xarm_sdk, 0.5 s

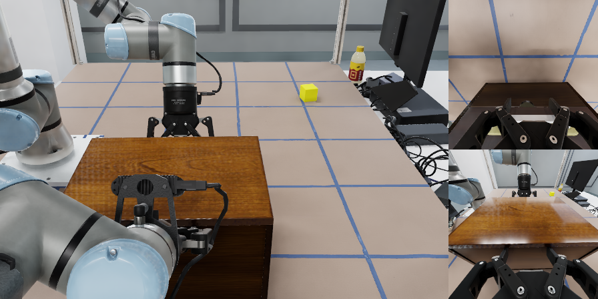R 401 -129 182, -1 82 -57, 100 1 0, 88. L 401 170 120, 1 -42 -91, 100 1 0, 88. Camera 492 -603 624, 1 85 -52, 100 -1 0
right.set_servo_cartesian([401.0, -129.2, 181.8, -179.6, -55.1, 90.5])
right.set_gripper_position(850)
left.set_servo_cartesian([400.6, 169.6, 119.5, 179.9, 25.1, 90.6])
left.set_gripper_position(848)

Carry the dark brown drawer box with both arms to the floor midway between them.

right.set_servo_cartesian([400.1, -140.1, 180.7, -179.4, -55.0, 90.2])
left.set_servo_cartesian([400.5, 180.7, 117.5, 180.0, 25.2, 90.7])
left.set_gripper_position(850)
